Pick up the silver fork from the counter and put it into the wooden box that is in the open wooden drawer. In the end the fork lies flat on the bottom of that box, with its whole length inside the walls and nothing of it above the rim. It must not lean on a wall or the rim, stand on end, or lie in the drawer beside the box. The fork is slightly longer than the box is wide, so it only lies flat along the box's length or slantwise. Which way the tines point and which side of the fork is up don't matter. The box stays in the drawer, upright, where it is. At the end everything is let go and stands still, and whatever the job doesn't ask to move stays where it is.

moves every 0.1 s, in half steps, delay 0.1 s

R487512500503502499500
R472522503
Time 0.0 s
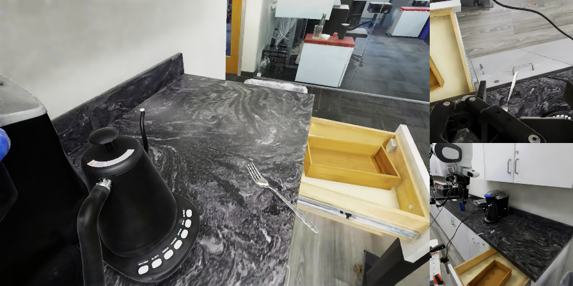C539 R588510314493597475445475421087e700420285

R438552504508506497500
R409578506511512494500
R383602505514514493500
R370616505513516491500
R362624508514516489500
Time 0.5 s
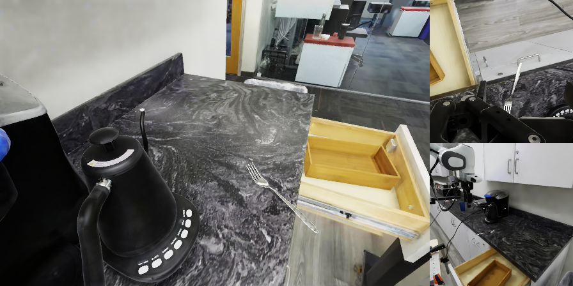C539 R577521315493598481441481422087e688417288

R359628514516516490500
R362634517516516490500
R364638516516518490500
R373640516515518492500
R376644515514518493500
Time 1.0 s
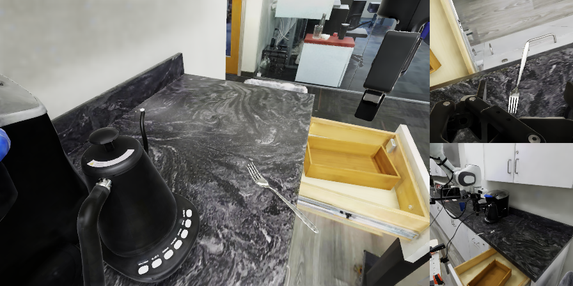C539 R556545316497600493433492426087e658417300

R393632512511516494500
R408620508509514495500
R429590505506510496500
R445564505504506500500
R459534507
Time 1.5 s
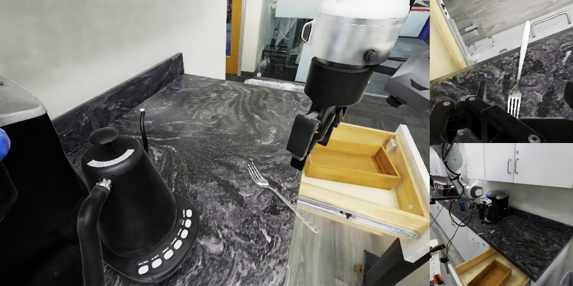C539 R543567317501600498428499431087e634427309

R472512509
R479500508
R484496506
R487496505
R489496506
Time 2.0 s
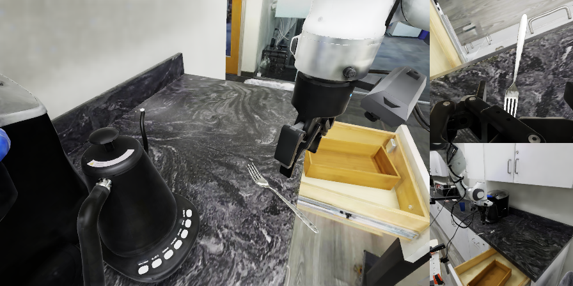C539 R540571317501600498427499431087e629430311

R491498505
R494498504
R496500503
hold
hold
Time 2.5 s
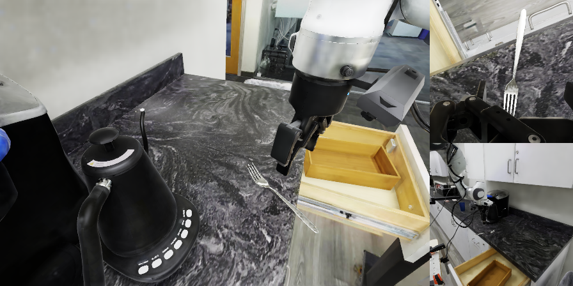C539 R538570318500600500427500432087e629430310

hold
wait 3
R501516498500502500460
R502532496500504500460
R503562495500508500460
R503586493500512500465
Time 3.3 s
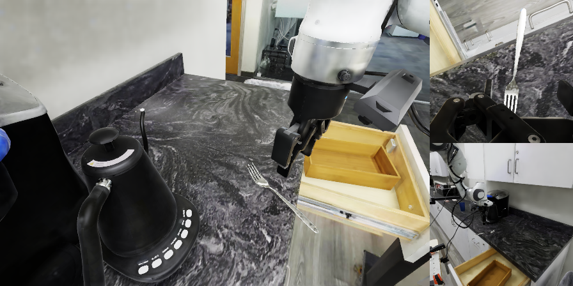C539 R538572318500600500426500433071e627431311

R503596493501514498474
R503596495501514498483
R499582497500510500493
R496570500
R495554502
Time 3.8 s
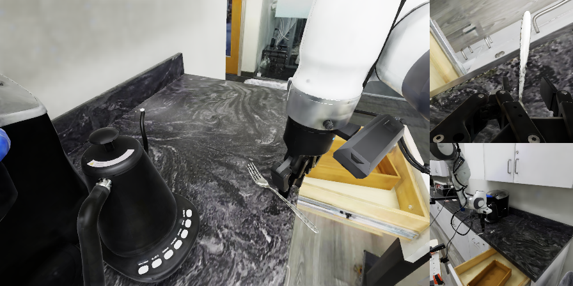C539 R540588317500600500421500438040e619438312

R495544502
R495530502
R496522500
R496512500
R496504500
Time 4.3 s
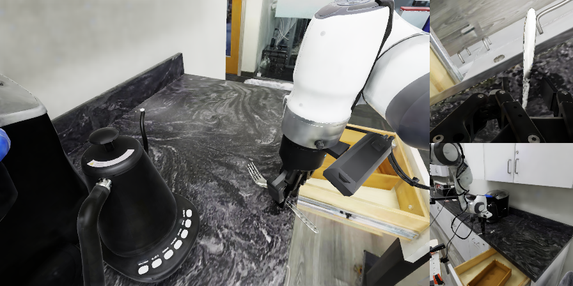C539 R539596317500600500421500439040e614443313

hold
hold
hold
hold
hold
R502500501500500500460
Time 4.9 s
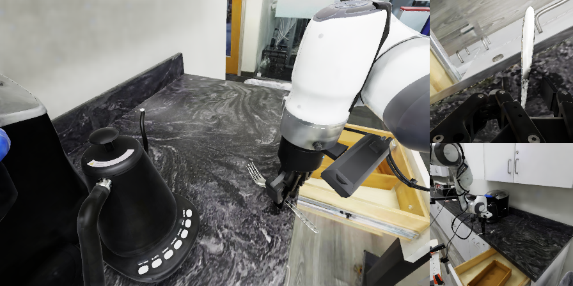C539 R539596317500600500421500439040e614444313

R502502501500500500460
R502502501500500500463
R500502500500500500472
R500502500500500500481
R500502500500500500490
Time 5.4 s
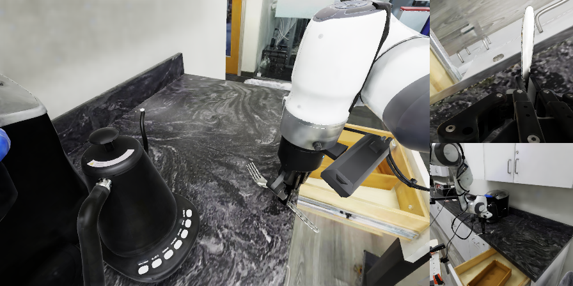C539 R539596317500600500421500439009e614444313

R500486500500500500492
R500470500500500500492
R516434512500488500492
R535400525498478499492
R582402560499466497492
R629418589498458495492
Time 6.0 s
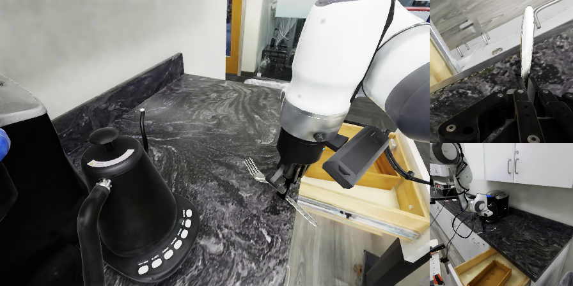C539 R538591319498600501424499435008e617441313

R665444610498452495492
R679466612497450496492
R677474607496450498492
R671478602497448501492
R665476599497448501492
